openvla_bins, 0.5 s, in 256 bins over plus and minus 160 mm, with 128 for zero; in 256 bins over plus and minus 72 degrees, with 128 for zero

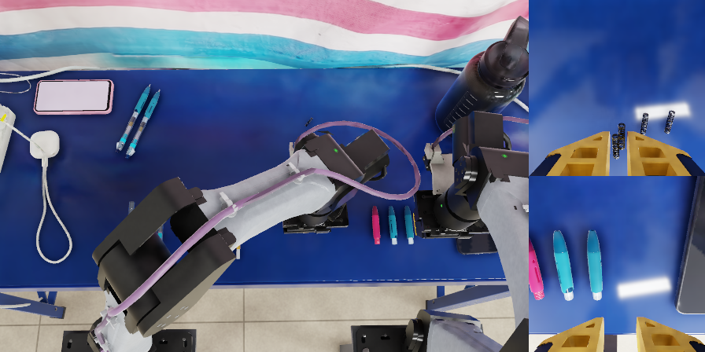R 268 79 806, -1 33 94, 100 -1 2, 17. L 69 75 838, -4 34 94, 100 -3 5, 7. Camera 847, 1 -33 -94

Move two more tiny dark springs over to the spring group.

128 128 128 128 128 128 43 125 134 137 128 128 128 0
